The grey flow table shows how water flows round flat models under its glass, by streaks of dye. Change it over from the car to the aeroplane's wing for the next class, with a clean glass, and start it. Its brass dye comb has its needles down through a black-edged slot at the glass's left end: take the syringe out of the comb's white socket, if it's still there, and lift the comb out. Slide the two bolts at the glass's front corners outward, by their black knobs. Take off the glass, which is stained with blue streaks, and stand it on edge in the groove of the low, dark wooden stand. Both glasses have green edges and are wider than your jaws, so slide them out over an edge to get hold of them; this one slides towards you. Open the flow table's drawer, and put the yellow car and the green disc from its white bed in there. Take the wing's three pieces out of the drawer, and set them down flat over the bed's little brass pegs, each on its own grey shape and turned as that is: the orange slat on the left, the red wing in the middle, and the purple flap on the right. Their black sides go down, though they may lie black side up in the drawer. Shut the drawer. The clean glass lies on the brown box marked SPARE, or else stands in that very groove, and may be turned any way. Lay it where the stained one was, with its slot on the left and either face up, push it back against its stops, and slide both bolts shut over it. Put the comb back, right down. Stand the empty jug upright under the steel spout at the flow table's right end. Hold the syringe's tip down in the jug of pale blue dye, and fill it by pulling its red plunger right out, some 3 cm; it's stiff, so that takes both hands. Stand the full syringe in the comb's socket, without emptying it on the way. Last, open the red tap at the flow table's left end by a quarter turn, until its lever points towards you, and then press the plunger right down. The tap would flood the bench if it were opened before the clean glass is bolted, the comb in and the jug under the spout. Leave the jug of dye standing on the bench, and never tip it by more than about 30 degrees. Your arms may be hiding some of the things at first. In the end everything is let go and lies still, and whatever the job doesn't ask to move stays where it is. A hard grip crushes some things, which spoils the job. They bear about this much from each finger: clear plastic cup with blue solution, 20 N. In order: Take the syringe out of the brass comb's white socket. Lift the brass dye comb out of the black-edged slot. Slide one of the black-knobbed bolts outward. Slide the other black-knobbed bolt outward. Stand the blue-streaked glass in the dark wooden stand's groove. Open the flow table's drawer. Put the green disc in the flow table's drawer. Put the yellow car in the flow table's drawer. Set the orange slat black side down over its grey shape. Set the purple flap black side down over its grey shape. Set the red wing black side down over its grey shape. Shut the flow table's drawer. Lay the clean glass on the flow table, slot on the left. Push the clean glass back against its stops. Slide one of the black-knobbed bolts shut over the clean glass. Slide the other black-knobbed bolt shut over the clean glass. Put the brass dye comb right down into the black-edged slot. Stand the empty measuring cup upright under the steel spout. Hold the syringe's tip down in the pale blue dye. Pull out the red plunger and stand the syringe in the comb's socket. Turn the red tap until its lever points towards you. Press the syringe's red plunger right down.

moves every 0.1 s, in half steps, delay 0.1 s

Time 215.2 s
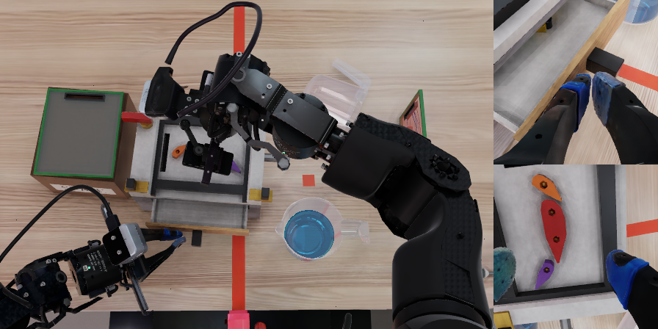C573 R488686312476597509520496598059e547636280 L481703282585534539542499409003e419642235

L502494536
L502496532
L501494524
L501494522
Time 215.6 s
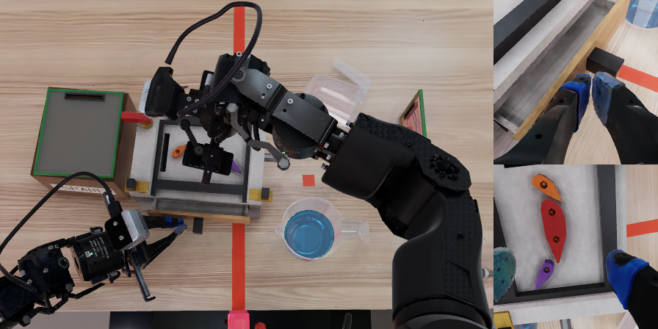C573 R488686312476597509520496598059e547636280 L481703286585534540542500409003e420644237

L499494524
L499494528
L499494526
L499494520
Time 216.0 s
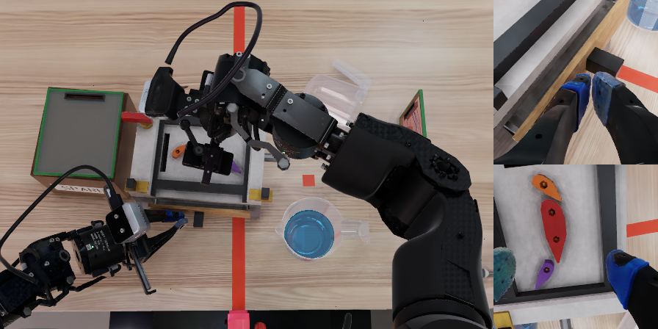C573 R488686312476597509520496598059e547636280 L482703288585534539542499409003e420644238

L499496514
L501496512
L499496512
L498496510
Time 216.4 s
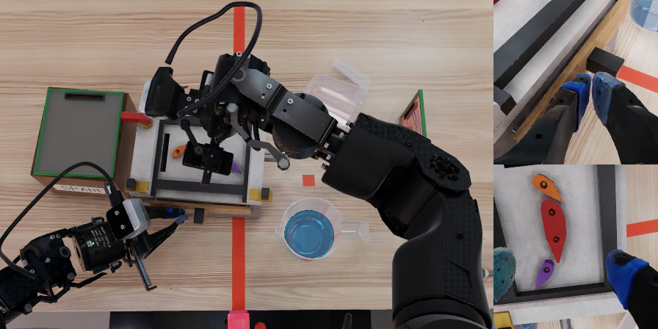C573 R488686312476597509520496598060e547636280 L482703290585534540543500410003e421644238

L500496506
L500498504
L500498504
L500498504
hold
L500498504
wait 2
R518484497502504502500 L499486486
R538468492504510504500 L499472470
